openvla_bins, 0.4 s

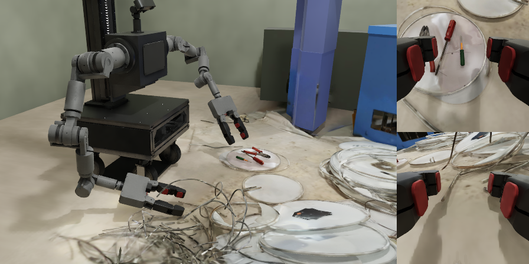R -81 337 1718, 95 28 13, -3 51 -86, 106. L 249 45 2227, 42 90 -16, -76 25 -60, 106. Camera 952, 0 -94 -34

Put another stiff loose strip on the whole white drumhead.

128 130 127 128 128 127 254 128 128 128 128 128 128 255
